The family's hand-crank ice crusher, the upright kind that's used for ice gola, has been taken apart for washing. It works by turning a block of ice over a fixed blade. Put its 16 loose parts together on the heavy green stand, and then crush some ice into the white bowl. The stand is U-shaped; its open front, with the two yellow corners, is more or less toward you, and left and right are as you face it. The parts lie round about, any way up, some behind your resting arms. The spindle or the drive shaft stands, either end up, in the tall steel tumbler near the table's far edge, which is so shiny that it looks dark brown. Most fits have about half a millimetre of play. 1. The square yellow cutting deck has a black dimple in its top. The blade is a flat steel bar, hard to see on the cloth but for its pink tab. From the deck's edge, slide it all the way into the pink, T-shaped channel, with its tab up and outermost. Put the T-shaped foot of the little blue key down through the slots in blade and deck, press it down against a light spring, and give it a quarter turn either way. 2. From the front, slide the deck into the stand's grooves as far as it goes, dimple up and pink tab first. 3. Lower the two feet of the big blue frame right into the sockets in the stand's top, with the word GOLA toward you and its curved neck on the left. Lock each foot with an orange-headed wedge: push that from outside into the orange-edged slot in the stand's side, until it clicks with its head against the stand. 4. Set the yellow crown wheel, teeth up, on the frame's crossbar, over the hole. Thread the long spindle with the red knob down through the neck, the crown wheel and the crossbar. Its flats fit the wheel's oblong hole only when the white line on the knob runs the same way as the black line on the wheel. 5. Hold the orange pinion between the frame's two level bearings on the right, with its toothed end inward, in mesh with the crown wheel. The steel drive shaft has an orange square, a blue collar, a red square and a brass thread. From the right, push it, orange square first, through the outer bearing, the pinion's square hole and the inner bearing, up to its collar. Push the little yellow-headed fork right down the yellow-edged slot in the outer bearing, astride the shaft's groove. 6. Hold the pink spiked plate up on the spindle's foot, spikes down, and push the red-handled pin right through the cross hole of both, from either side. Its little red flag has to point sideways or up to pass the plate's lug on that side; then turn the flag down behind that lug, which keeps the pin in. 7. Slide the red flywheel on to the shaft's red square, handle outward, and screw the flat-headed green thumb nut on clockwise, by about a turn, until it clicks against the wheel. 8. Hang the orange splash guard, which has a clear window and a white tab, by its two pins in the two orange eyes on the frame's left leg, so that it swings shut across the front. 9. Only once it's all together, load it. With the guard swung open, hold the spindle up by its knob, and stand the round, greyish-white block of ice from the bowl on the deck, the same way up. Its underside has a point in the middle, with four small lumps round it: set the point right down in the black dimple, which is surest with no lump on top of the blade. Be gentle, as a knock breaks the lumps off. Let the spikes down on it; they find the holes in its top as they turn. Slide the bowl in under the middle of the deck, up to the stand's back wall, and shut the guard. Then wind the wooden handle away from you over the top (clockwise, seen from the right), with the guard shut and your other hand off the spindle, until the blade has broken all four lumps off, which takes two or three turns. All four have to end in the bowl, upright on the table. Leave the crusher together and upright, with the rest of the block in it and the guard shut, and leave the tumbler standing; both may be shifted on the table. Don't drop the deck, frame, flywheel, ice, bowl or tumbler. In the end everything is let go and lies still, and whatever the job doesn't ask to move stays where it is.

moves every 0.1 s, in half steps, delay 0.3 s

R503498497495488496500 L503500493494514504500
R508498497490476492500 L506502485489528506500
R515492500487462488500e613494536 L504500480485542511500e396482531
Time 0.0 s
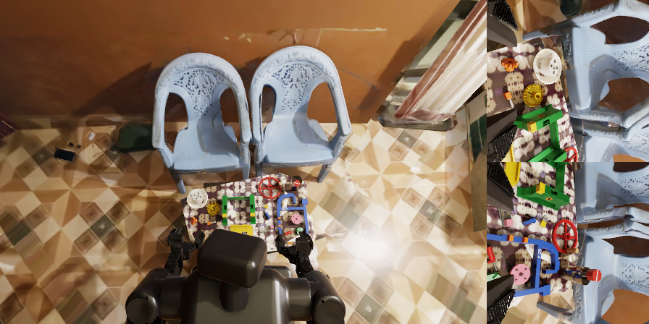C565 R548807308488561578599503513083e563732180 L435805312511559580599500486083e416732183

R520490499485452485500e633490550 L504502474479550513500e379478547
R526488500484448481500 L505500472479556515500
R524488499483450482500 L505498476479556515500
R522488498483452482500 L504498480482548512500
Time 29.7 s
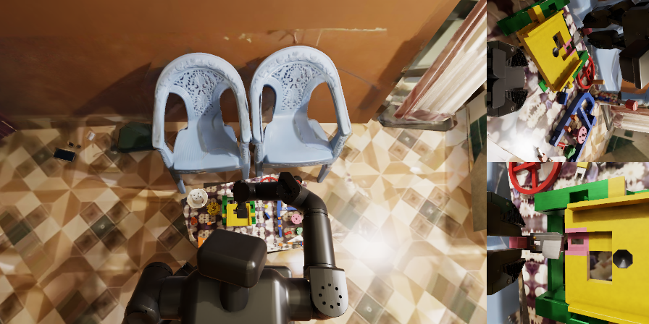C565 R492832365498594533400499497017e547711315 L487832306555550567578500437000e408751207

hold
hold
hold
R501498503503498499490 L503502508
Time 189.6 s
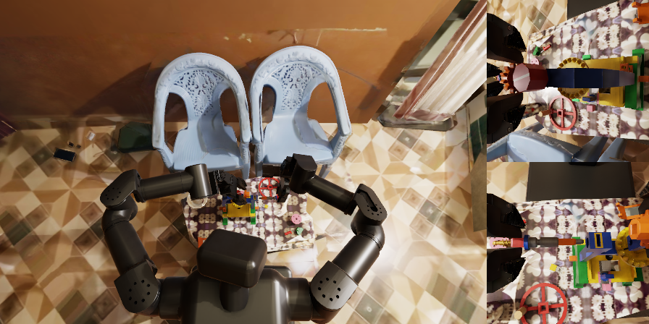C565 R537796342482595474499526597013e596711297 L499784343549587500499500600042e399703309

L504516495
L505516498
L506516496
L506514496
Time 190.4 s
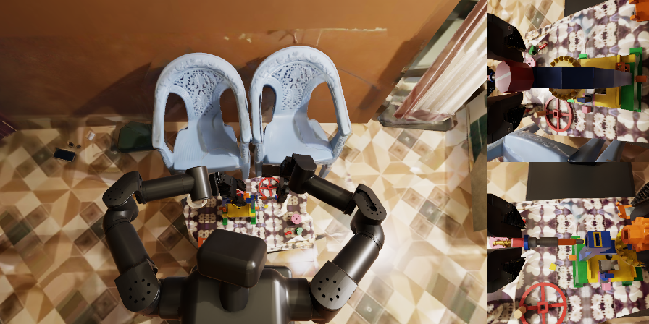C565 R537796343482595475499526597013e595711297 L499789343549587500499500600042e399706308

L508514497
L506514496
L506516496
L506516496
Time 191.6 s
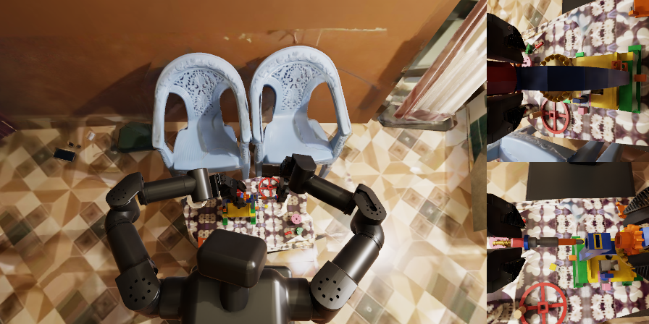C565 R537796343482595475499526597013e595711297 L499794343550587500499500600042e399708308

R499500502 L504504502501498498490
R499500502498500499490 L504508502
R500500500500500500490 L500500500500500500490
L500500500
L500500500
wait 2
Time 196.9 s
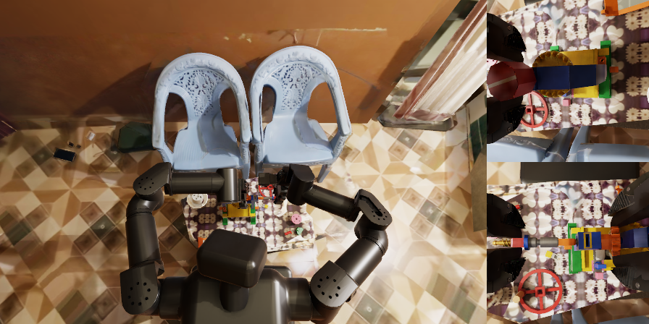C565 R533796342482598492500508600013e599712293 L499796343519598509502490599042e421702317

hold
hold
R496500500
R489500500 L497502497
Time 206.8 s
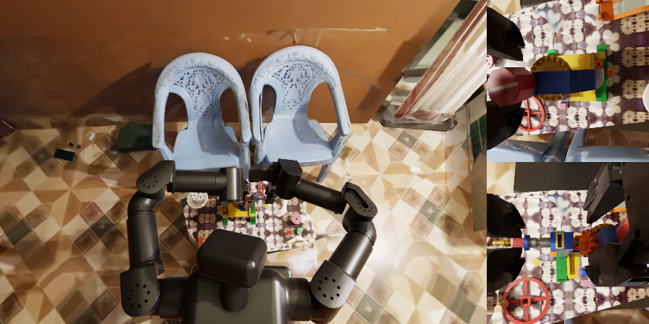C565 R524796342482597483500517599013e590713300 L498796341516598508503491600052e423697318

R500500500492500503490 L471422512e469434492
R499502502492500503490 L477444510e478442491
R500500500495498502490 L480458511
R500500500497500503490 L488478508
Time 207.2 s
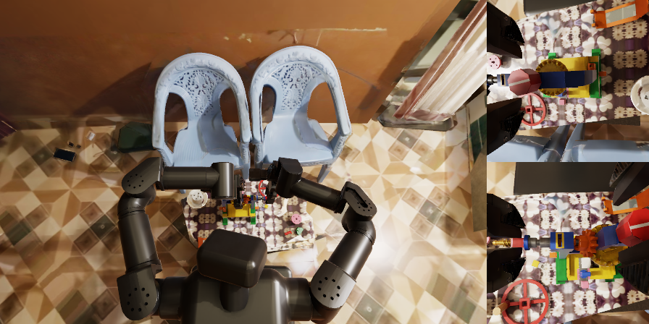C565 R524796342482596480500520598013e590713301 L493782340516598507503492600056e417690317

L495490507
L498496506
L498498506e501488498
L498498506e501488498
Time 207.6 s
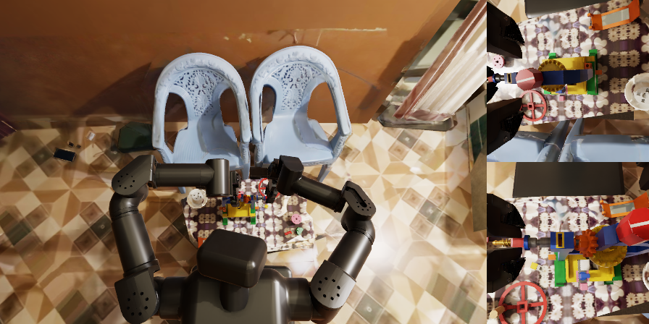C565 R524797342480595477499523597013e589713301 L490776341516598508503491600056e414682316

L497496507
L500496506
L501498507
L501498507
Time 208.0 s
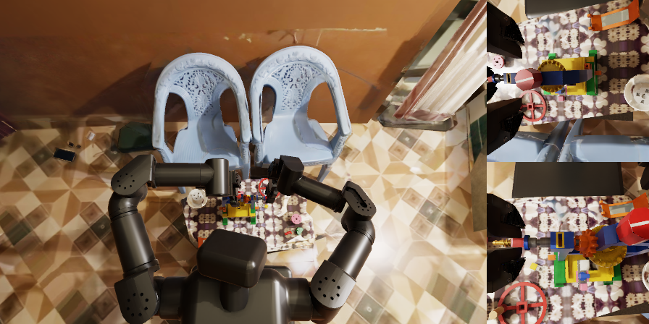C565 R524797342480595477499523597013e589714301 L490776341516598508502492600056e414681316

L501498507
L502498505
L500498504
L500498504
L500498504
L500498504
L500498504
L500498504
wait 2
R497500501
R493500501498498499490
R491500501
R491498501
R493498501
R493498501
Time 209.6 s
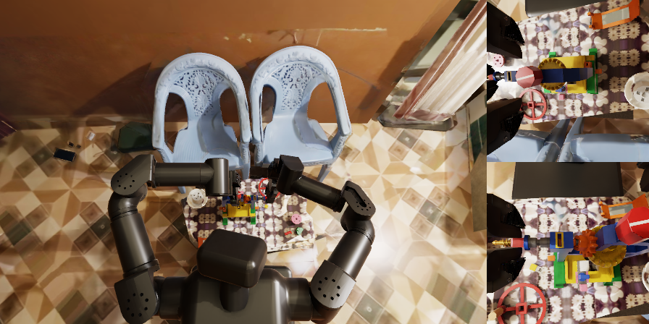C565 R523797342480595476499524597013e589714301 L490776342516598508502491600056e414681316

R490498503
R487498501
R485498500
R500500500500500500490
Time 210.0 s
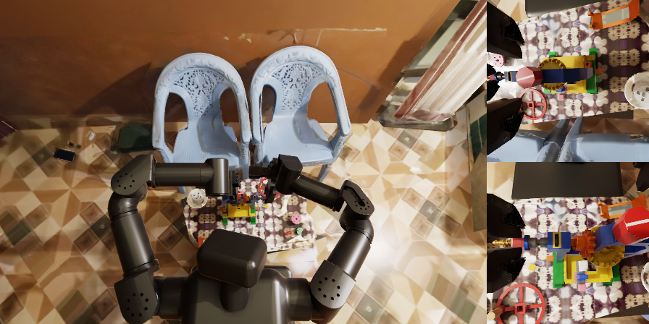C565 R522796342480595476499525597013e588714302 L490775342516598508502491600056e414681316

hold
hold
hold
hold
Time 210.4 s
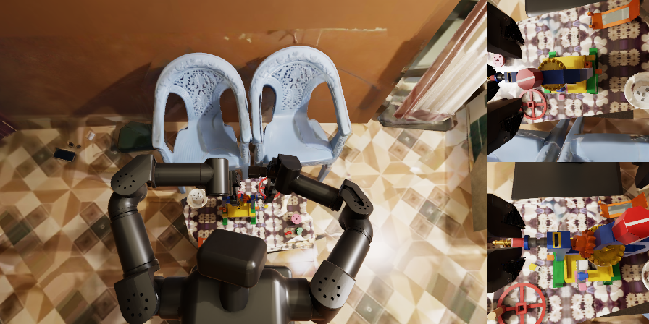C565 R522796342480595476500525597013e587714302 L490775342517598509502491600056e414681316

R497500501509500499490
R497500501518500499490
R496500498522500500490
R496500498523500501490
R496500498523500501490
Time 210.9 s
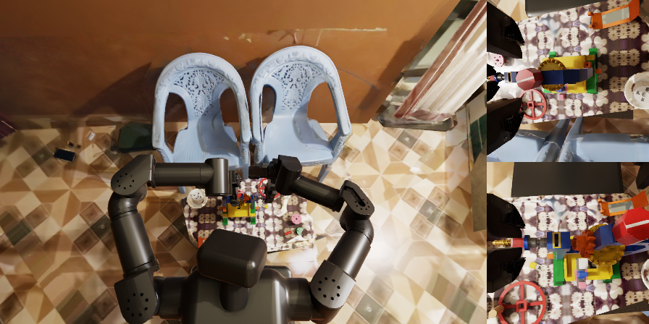C565 R522796342480596480500521598013e589714301 L490775342517598509502491600056e414681316

R494500498522500500490
R495500496504498500490
R495500496487498501490
R497500501480498501490
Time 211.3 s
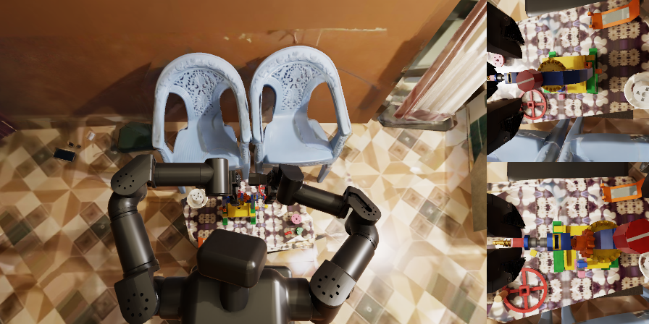C565 R522796343480598496501505600013e593715298 L490775342517598509502491600056e414681316

R499500502478500500490
R498500504485500500490
R498500504492500499490
R498500504504500500490
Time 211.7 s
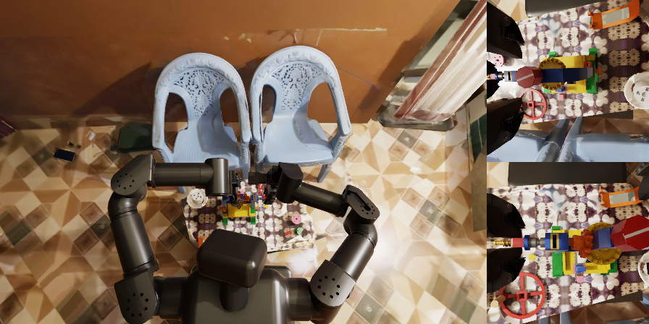C565 R522796342480597487500513599013e591715299 L490775342517598509502491600056e414681316

R495500502515502500490
R496500498513502499490
R496500498
hold
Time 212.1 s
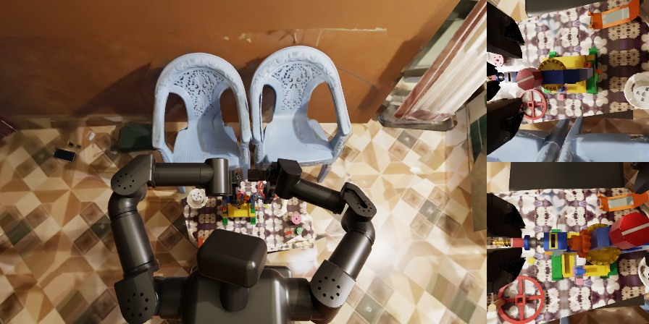C565 R521796342480597486500515599013e590714300 L490775342517598509502491600056e414681316

hold
R500500500
hold
hold
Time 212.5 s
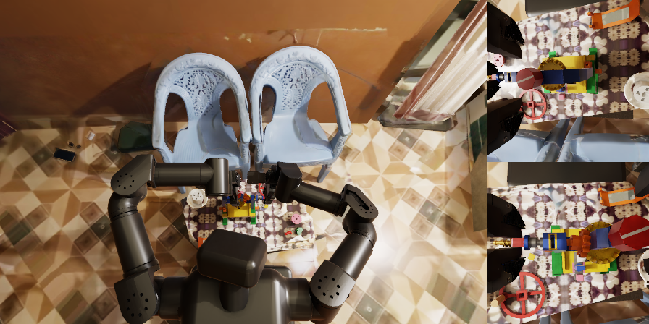C565 R521796342480598490501511599013e591715299 L490775342517598509502491600056e414681316

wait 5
R497500501
R495498502498496499490
R490498503
R487498501
R487498499
R490498503
R488498502
R488498502501500498490
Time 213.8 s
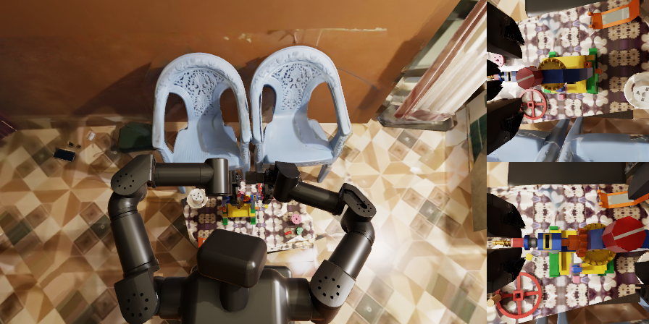C565 R519796342481597489499511599013e589715300 L490775342517598509502491600056e414681316

R493498501
R490498503
R490498503
R492498503
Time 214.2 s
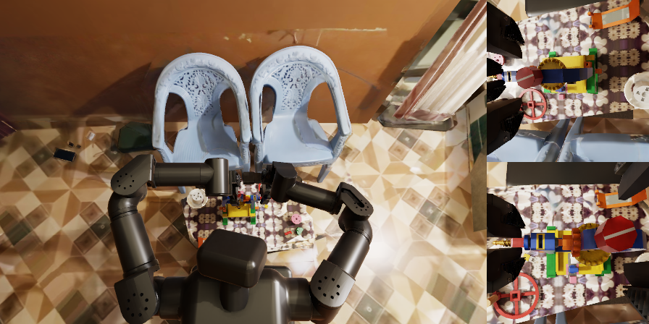C565 R517796342481598489498511599013e587715301 L490775342517598509502491600056e414681316

R495498502
R496498500
R496498500
R496498500
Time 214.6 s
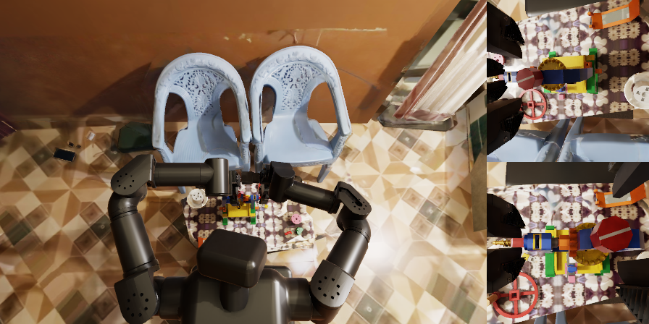C565 R516796342482598489499511599013e586715302 L490775342517598509502491600056e414681316

R496498500
R496498500
R496498500
R496498500
R496498500500500500515
R496498500500500500515
R496498500500500500514
R502500501500500500507
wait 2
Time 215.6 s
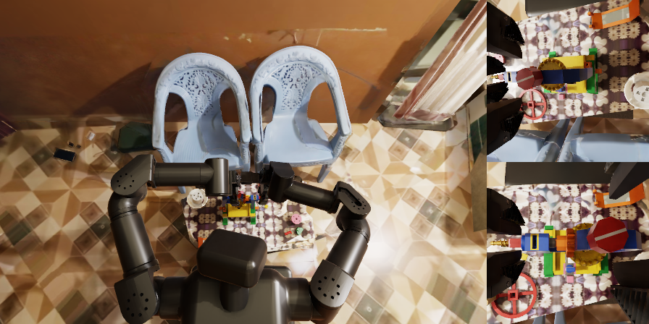C565 R515796342482598489499511599024e586716302 L490775342517598509502491600056e414681316

hold
hold
R507478505
R510456506
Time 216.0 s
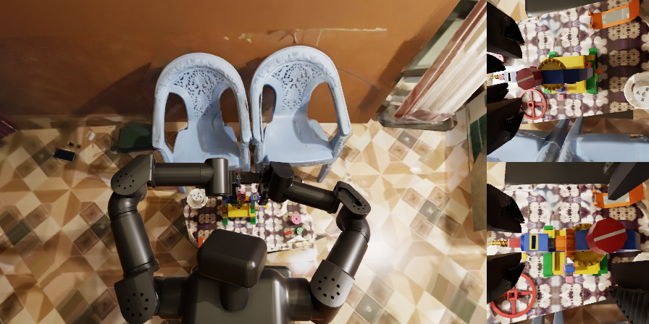C565 R515796342481598489498511599028e586715302 L490775342517598509502491600056e414681316

R516454509
R518464508502504501500
R530480506501506503500
R539488505502506505500
R548504505503508508500
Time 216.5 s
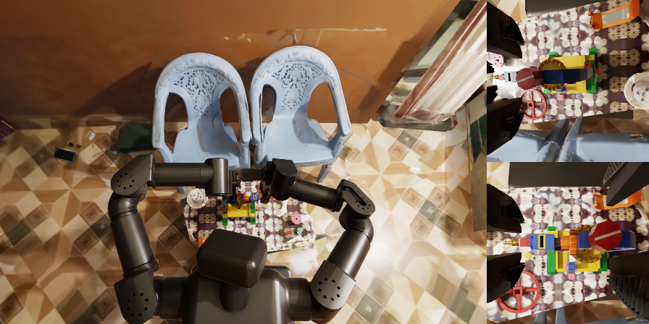C565 R517789343481598489499511599028e588712302 L490775342517598509502491600056e414681316

R550514503503510508500
R541530500503512508500
R530540500503512508500
R519562495504512512500
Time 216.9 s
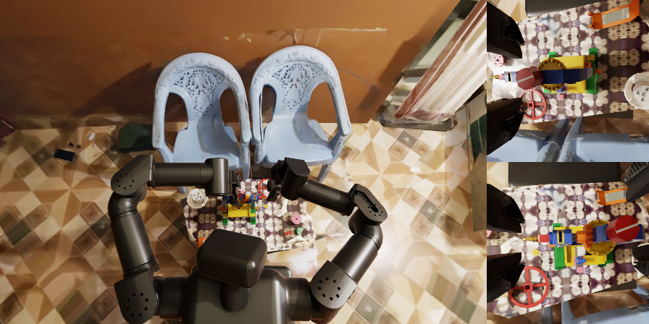C565 R526788345477597492504509600028e595711297 L490775342517598509502491600056e414681316

R518578499505514513500
R511606494505518515506
R505622493505522515506
R505634489504522517509
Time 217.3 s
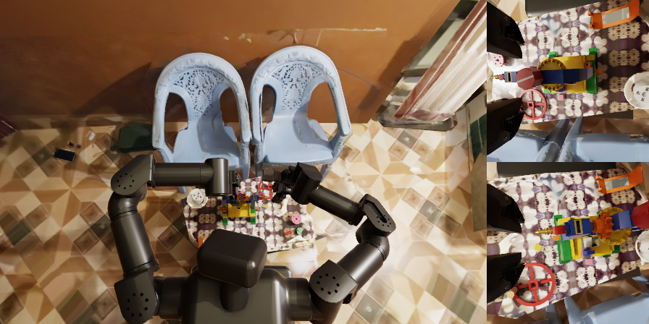C565 R531797346470595499512505599028e601717288 L490775342517598509502491600056e414681316

R502636490506522518506e487574447
R502622490503520514507e480568453
R502608490501518513505
R503574497503512510500
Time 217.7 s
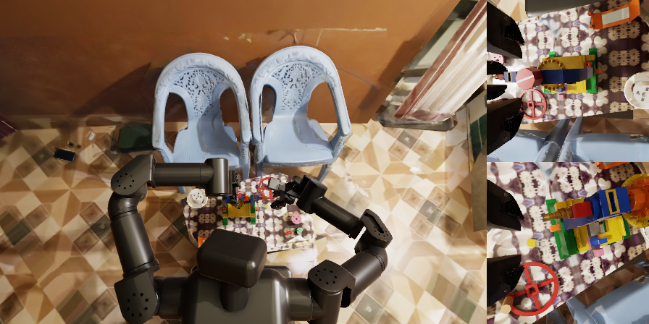C565 R532820346459591510525501597035e602728279 L490775342517598509502491600056e414681316

R507556494502508505500
R501526498
R501510498
hold
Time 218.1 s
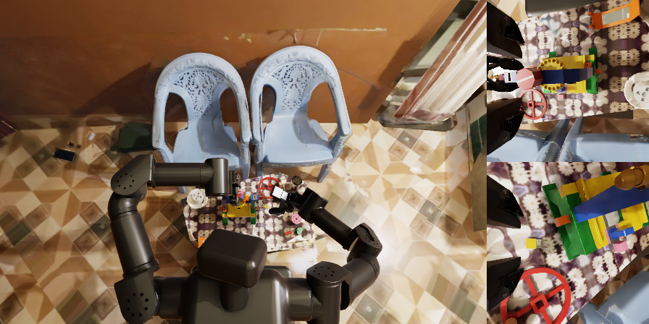C565 R532839345453587516534501594040e599738273 L490775342517598509502491600056e414681316

hold
R493514501
R487528505
R481540503
R483546504
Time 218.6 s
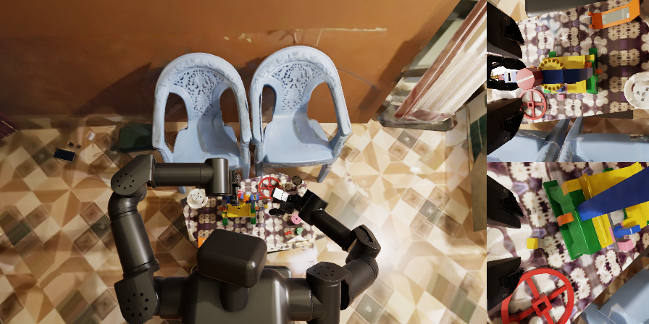C565 R532841345453586517536501593041e597739273 L490775342517598509502491600056e414681316

R486536503
R491526501
R496522494
R498526488
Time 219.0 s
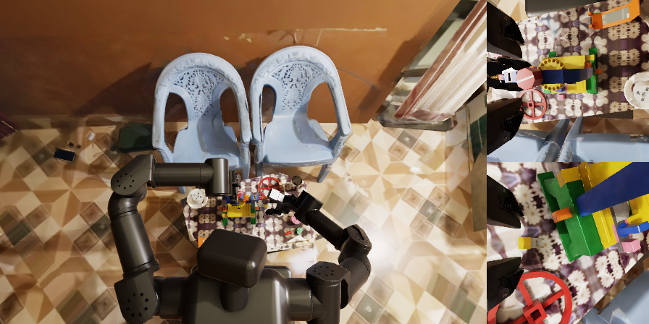C565 R528847347452586518535500594041e592743274 L490775342517598509502491600056e414681316

R500500500500500500500
R500500500500500500500
R503498503
R499506497
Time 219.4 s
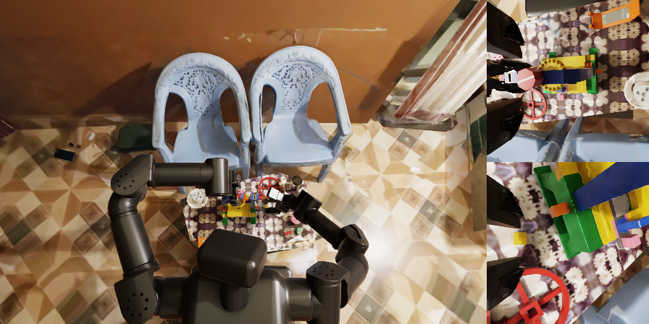C565 R527849348452586519536500593041e591744275 L490775342517598509502491600056e414681316

hold
hold
R502502494503500508460
R504500491506500518460
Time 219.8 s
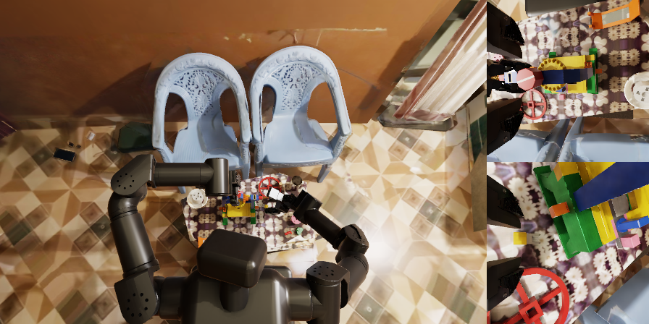C565 R527848349452586519536500593041e591744275 L490775342517598509502491600056e414681316

R512506486505502519468
R514506486505502519488
R504510491502500512500
R501518498
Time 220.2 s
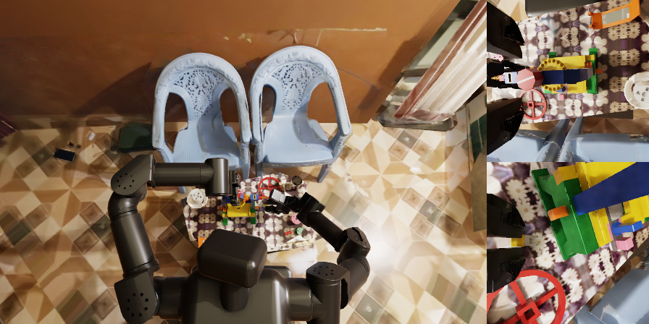C565 R527848348445581521535499594007e592744273 L490775342517598509502491600056e414681316

R492514503
R499516497
R503516493
R506514490
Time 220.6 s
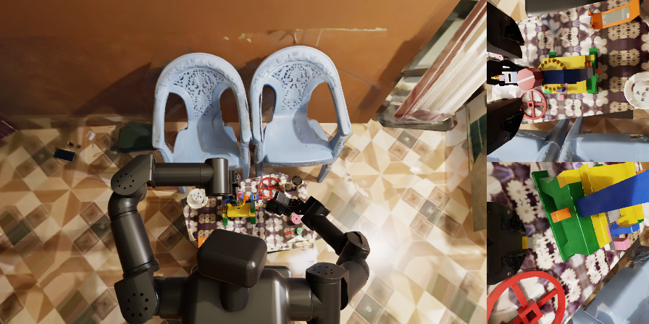C565 R527849348439576523536500593000e592745271 L490775342517598509502491600056e414681316

R507514488
R507514488
R509514489
R509514489
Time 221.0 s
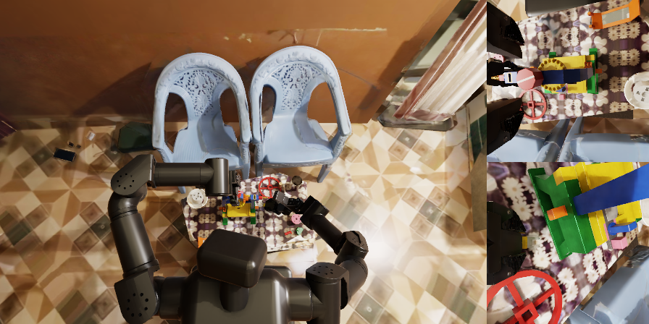C565 R526849349438575524535500593000e591746271 L490775342517598509502491600056e414681316

R507514488
R507514488
R509514489
R509514489
R509510489
R508506490
R512504487496500498514
R515502485496500498511
R518500483498502499525
R516498487498502499518
R510496491498500499523
